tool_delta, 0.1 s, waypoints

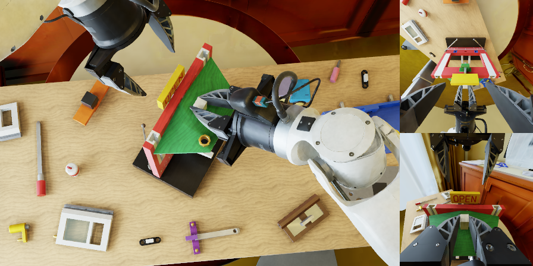R 6 770 277, -76 49 42, 48 0 88, 16. L -65 713 318, 45 86 -24, 48 -1 88, 80. Camera 1064, 0 96 29, 100 0 0

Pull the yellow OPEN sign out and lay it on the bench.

R500500500500500500484 L499499520501500501500
